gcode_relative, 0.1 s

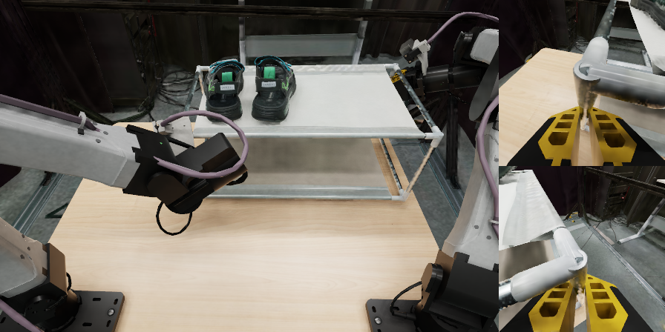R 518 -344 138, 40 81 -43, 90 -43 2, 7. L 258 127 121, 84 23 -48, 28 -96 3, 8. Camera -163 -26 548, 69 4 -72, 3 -100 -2

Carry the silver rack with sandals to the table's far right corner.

T1 G91 G1 X-0.6 Y0.5 Z0.2 A0.0 B0.0 C0.0 S0.0
T2 G91 G1 X-0.1 Y0.4 Z0.0 A0.0 B0.0 C-0.2 S0.0
